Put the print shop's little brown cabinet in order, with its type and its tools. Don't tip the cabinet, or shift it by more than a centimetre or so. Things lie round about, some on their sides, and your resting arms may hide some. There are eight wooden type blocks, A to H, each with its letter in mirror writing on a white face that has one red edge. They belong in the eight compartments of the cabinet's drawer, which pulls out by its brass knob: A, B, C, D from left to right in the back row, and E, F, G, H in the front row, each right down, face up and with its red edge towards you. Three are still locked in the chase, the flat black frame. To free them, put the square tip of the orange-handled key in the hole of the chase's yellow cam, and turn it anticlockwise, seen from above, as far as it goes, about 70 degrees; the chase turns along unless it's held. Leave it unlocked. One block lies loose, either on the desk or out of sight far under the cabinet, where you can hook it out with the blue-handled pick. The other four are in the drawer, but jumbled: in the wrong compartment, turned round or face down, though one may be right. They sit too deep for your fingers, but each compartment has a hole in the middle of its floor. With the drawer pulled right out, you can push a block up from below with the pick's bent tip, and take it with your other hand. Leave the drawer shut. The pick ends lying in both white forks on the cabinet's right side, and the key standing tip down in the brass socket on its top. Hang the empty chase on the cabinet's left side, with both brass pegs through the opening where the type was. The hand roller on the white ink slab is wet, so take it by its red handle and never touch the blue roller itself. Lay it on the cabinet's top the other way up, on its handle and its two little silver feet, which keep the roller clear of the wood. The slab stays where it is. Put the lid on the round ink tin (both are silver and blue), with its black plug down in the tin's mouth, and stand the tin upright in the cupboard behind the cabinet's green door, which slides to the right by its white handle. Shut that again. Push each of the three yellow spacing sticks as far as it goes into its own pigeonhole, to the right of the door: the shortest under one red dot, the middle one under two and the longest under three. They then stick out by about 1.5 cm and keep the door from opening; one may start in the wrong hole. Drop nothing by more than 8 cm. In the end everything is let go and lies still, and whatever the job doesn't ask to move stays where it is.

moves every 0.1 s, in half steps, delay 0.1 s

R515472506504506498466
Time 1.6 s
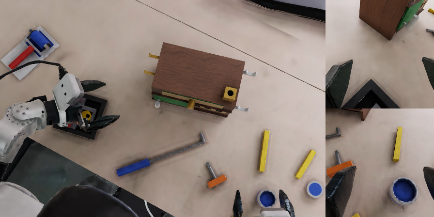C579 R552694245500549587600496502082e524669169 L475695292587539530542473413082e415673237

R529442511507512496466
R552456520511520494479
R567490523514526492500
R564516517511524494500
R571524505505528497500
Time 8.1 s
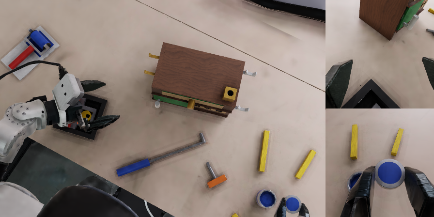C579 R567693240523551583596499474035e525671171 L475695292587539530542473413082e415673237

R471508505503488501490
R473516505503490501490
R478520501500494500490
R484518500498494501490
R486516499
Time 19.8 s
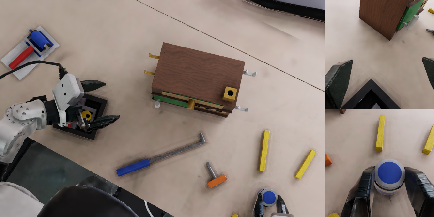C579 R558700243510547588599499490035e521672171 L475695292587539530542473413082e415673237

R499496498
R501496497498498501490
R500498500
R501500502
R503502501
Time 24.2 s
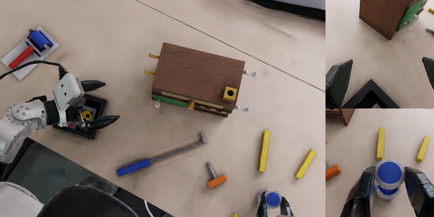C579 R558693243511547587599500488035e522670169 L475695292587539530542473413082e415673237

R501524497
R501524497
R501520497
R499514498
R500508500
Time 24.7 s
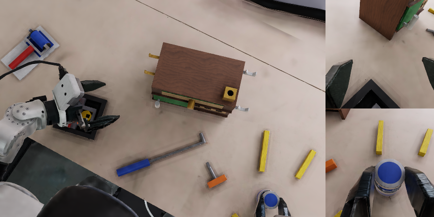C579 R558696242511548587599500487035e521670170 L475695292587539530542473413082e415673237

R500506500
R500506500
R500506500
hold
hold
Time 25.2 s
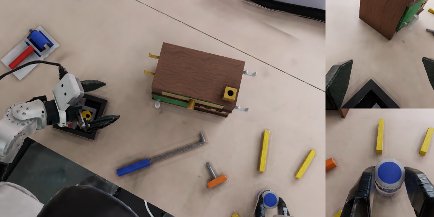C579 R558697242511548587599500487035e521671170 L475695292587539530542473413082e415673237

hold
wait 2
R500506500
R503512501
R503512501
R500508500
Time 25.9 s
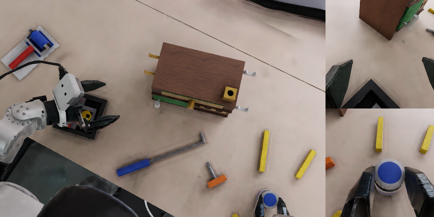C579 R558698242512548587599500487035e521671170 L475695292587539530542473413082e415673237

hold
hold
R500502500
R500504500
R500506500
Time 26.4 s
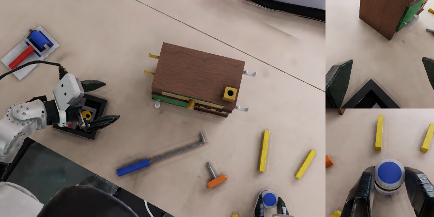C579 R558699242511548587599500487035e521671170 L475695292587539530542473413082e415673237

R500504500
R498504501
R501504502
R501504502
hold
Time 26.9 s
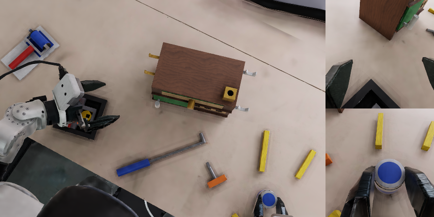C579 R558700242511548587599500487035e521672171 L475695292587539530542473413082e415673237

hold
hold
hold
R499502498498500501514
R499502498498500501514
R499502498498500501512
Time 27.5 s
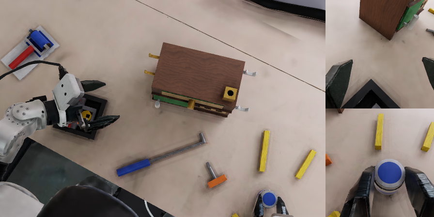C579 R558701242511549587599500487046e521672171 L475695292587539530542473413082e415673237

hold
hold
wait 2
R484468500502498499500
R469436497504494500500
R452430517509490500500
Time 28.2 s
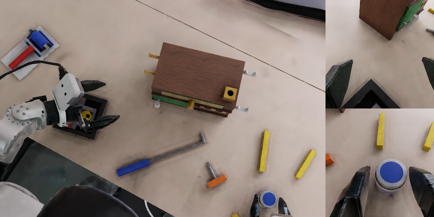C579 R556697242510549587599500489048e521671170 L475695292587539530542473413082e415673237

R444444540510490501500
R442462548511490503500
R434472550510488506500
R432476551510488506500
R434480550509488504500
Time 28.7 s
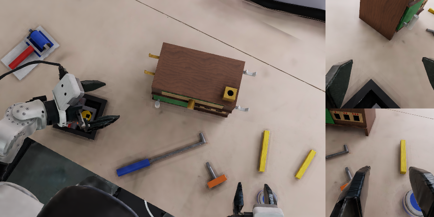C579 R545688251503542591600500496048e521672171 L475695292587539530542473413082e415673237

R430484547509488504500
R427486547509486504500
R429488546509486504500e511514524
R426492545511486503500e510512522
R419496544511486503500
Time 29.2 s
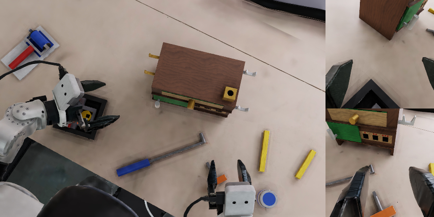C579 R532685260495537593600502504048e522676176 L475695292587539530542473413082e415673237

R420494541513486502500
R420500541513486502500
R418506538513484502500
R420510537513484502500
R419516535514484501500
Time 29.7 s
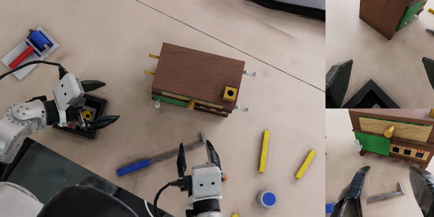C579 R515686270485529595599502515048e521679182 L475695292587539530542473413082e415673237

R422518533515486503500
R428518530514486504500
R444510522511488503500
R456508524508490502500
R463506525507492501500
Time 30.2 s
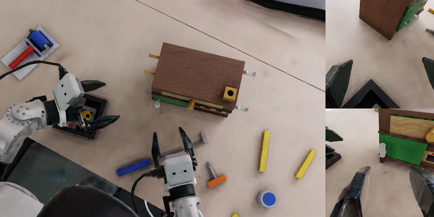C579 R504690275478522595597501522048e518682186 L475695292587539530542473413082e415673237

R467504527507494501500
R470504521505494502500
R476502518505494502500
R476500515505494502500
R476498515505494502500
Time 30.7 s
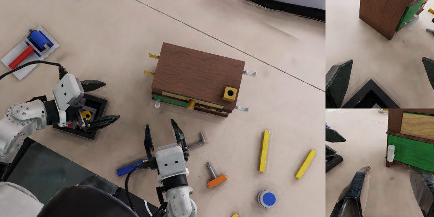C579 R501692279476520595597500525048e517683190 L475695292587539530542473413082e415673237

R476498515506494503500
R476498515506494503500
R479496512504496503500
R483492507
R484490504
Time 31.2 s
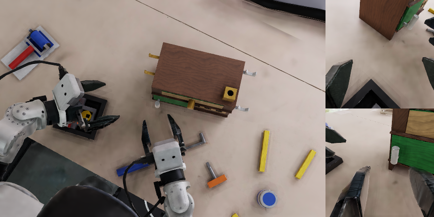C579 R499694282474518595597500526048e517684192 L475695292587539530542473413082e415673237

R486490503
R486488503505496502500
R486488503505496502500
R489490504
R494496501
